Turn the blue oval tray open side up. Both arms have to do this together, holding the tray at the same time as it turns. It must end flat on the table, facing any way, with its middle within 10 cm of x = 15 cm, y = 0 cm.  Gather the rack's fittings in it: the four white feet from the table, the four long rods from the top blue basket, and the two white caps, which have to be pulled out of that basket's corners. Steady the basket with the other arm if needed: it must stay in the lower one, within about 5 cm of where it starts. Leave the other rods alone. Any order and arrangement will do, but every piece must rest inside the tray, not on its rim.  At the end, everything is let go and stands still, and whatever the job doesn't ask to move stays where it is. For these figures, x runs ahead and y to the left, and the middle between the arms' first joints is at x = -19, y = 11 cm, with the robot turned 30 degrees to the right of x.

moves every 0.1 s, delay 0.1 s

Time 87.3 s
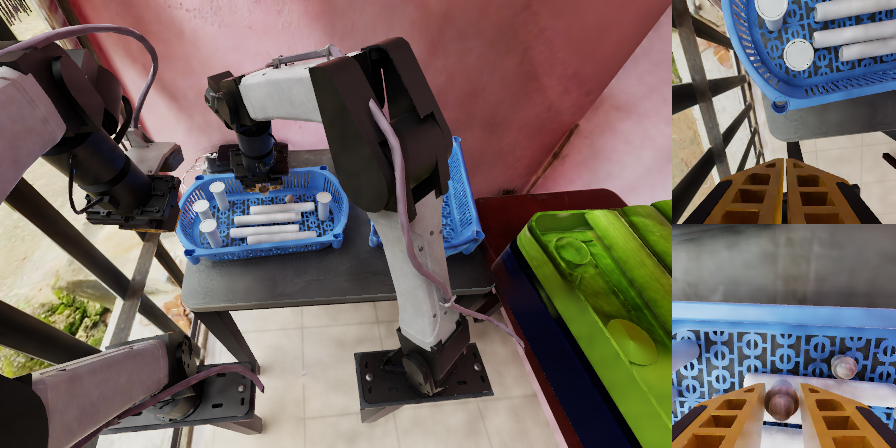C553 R467622364493597522597502522020 L441596318504598518600496498000

R498526509502505497490 L491483504509506503500
R503515506502504497490 L496483507509504502500
R505513505501504497490 L497483507509501502500
R506514503501503496490 L498483507509500502500
R506514503501503496490 L498483507509500501500
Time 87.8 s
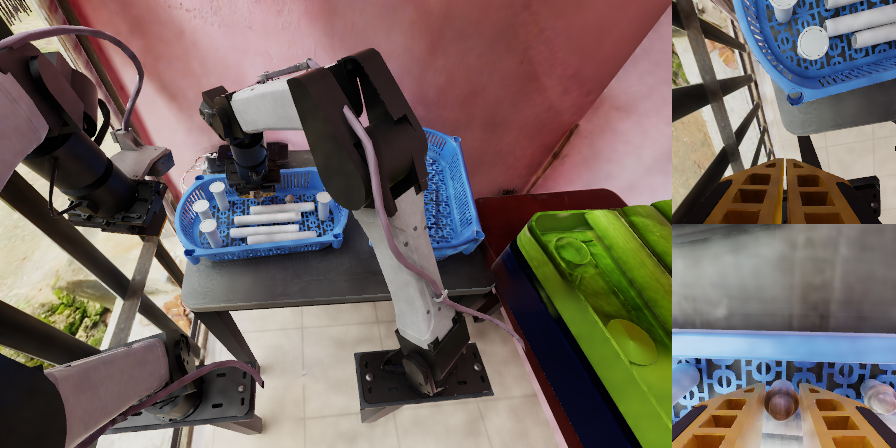C553 R464627366492597523598503520020 L438596316503598517600498492000

R506514503500503496490 L498484507508500501500
R506514502500503496490 L498487507507500501500
R505513502500502496490 L499493504504500501500
R504508501500502497490 L499497502
R503504501 L499498501
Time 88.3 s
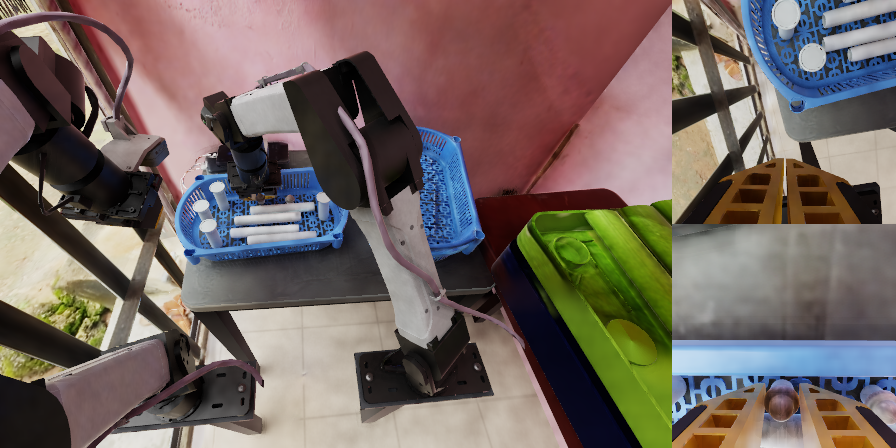C553 R465629366496597524598500518020 L437592318502597524600500492000

hold
hold
hold
hold
R500500500500500500514 L500500500500499500540
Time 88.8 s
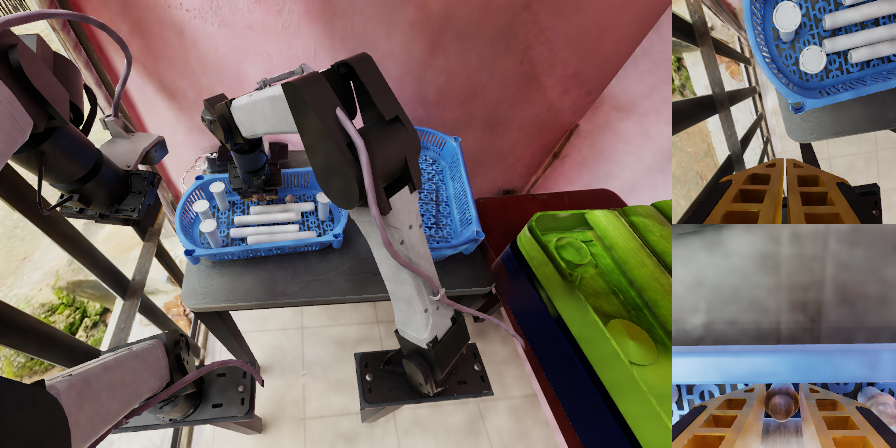C553 R466630366497597524598499517020 L437591318502597525600500492000

R500500500500500500512 L500501500500499500540
R501482497500499500508 L500501500500499500534
R503464494 L500501500499500500511
R510429480503497502500 L500501499499500500505
R514395470507496505500
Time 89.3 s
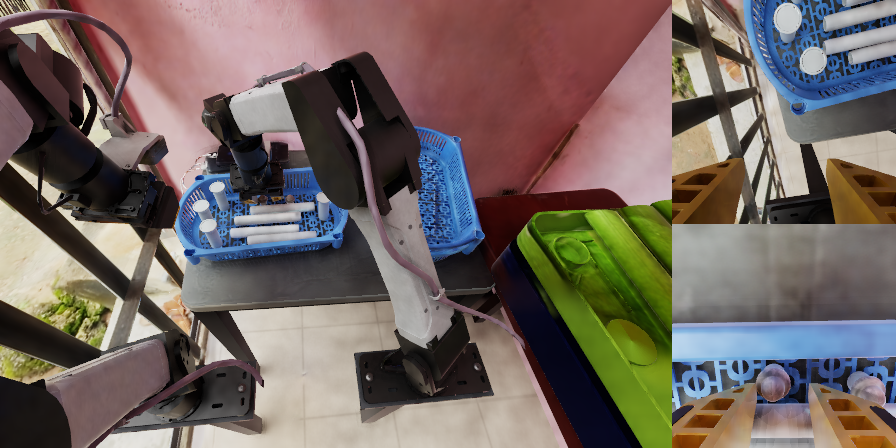C553 R469627363502598519598495518032 L437591318502597525600500492049

R517381462511494508500
R519390459512494509500
R522415459510494506500
R525434457506494502500
R519456469504496501500
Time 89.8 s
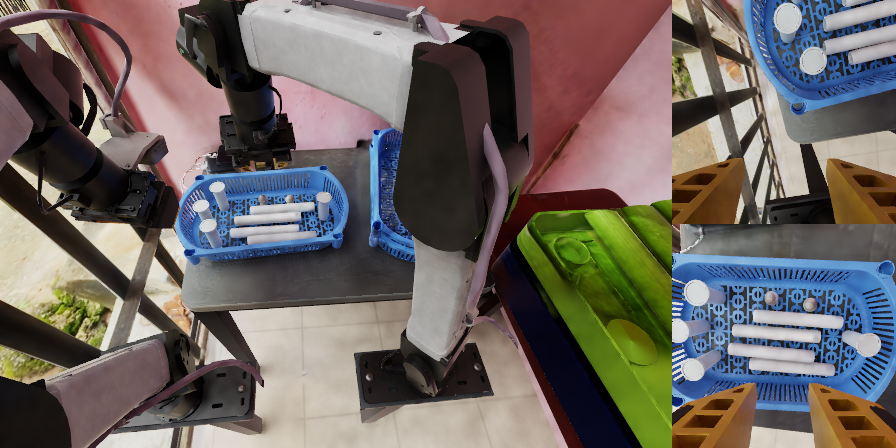C553 R476589348494596528597499524032 L437591318502597525600500492050

R512468480504497502500
R506479492504498502500
R504485495503499502500
R503486497503499502500
R503486497503499503500
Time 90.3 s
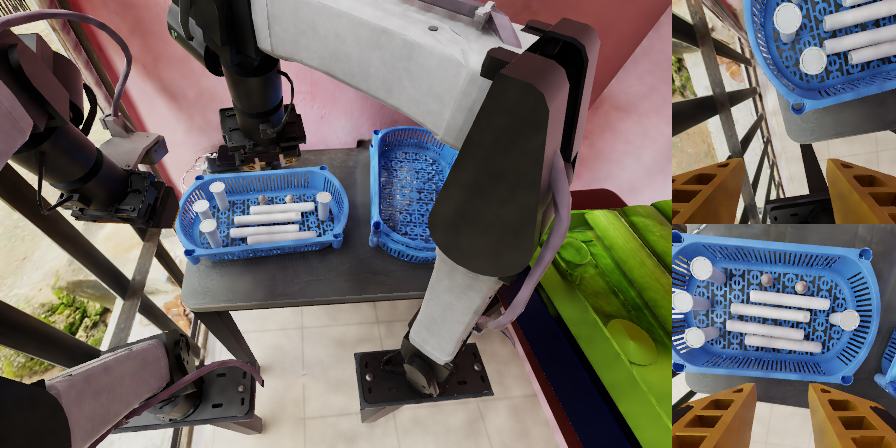C553 R479582342494595529596498527032 L437591318502597525600500492050

R503486497503499503500
R502486497503499503500
R502488497503499502500
R501492498
R501497499
hold
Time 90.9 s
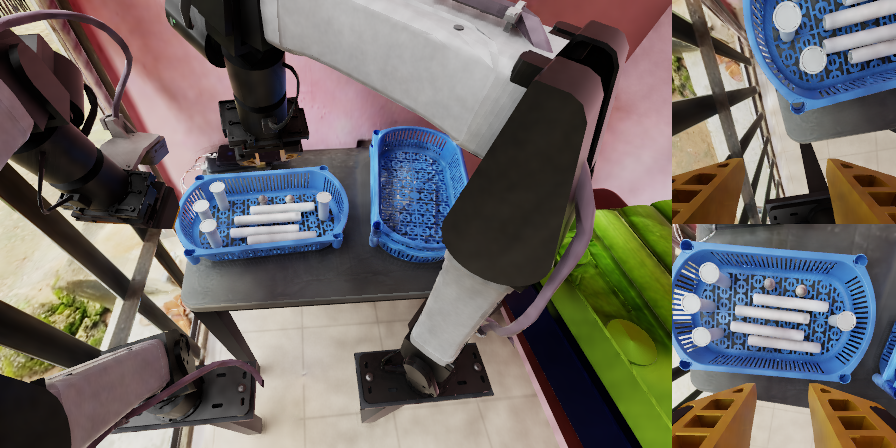C553 R480579341492594532596499527032 L437592318502597525600500492050

hold
hold
hold
hold
hold
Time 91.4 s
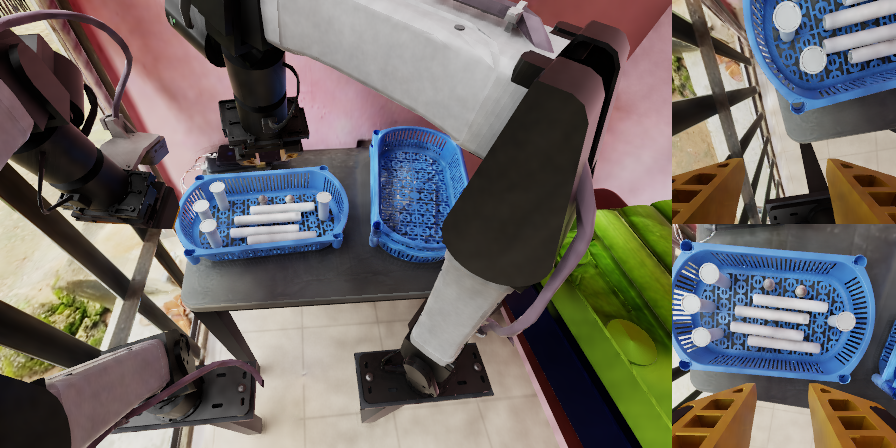C553 R480579341492594532596499527032 L437592318502597525600500492050

hold
hold
hold
hold
hold
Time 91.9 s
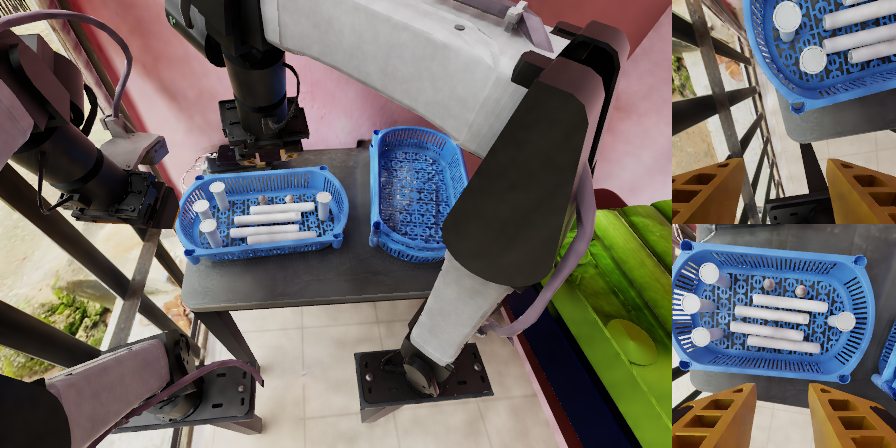C553 R480579341492594532596499527032 L437592318502597525600500492050

hold
hold
hold
hold
hold
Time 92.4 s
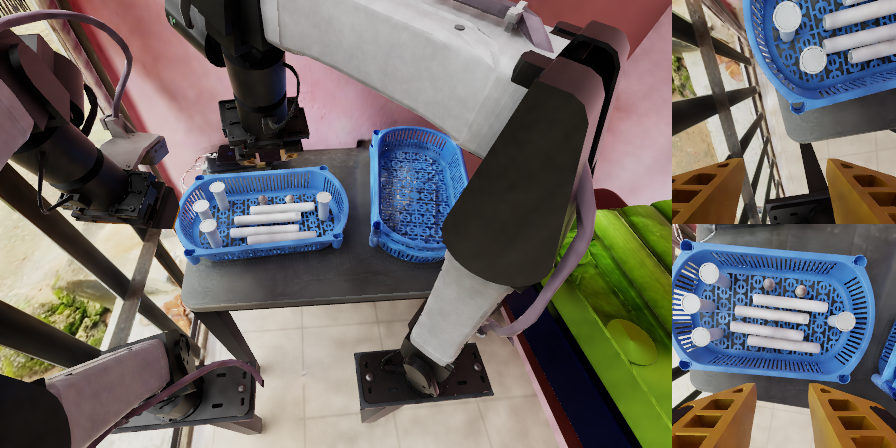C553 R480579341492594532596499527032 L437592318502597525600500492050

done
